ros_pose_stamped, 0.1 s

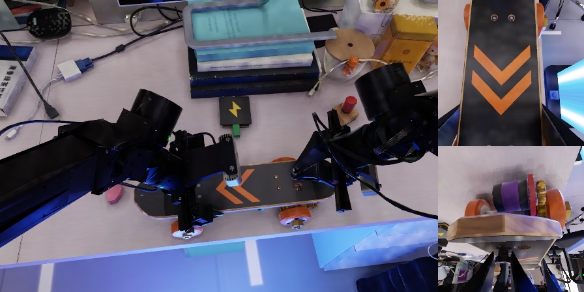R 305 -145 88, 12 58 -81, -98 18 -2, 16. L 295 1 69, 0 -61 -79, -100 0 0, 80. Camera 77 17 605, 49 -5 -87, -11 -99 0
right_pose: {position: {x: 0.3049, y: -0.1445, z: 0.0883}, orientation: {x: -0.612, y: 0.728, z: 0.194, w: 0.243}}
right_gripper: {position: 0.0159}
left_pose: {position: {x: 0.2945, y: 0.0014, z: 0.0689}, orientation: {x: 0.670, y: -0.668, z: 0.229, w: 0.229}}
left_gripper: {position: 0.0801}

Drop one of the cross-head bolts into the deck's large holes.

right_pose: {position: {x: 0.3040, y: -0.1454, z: 0.0924}, orientation: {x: -0.613, y: 0.730, z: 0.189, w: 0.237}}
right_gripper: {position: 0.0000}
left_pose: {position: {x: 0.2955, y: 0.0031, z: 0.0660}, orientation: {x: 0.675, y: -0.665, z: 0.226, w: 0.227}}
left_gripper: {position: 0.0388}
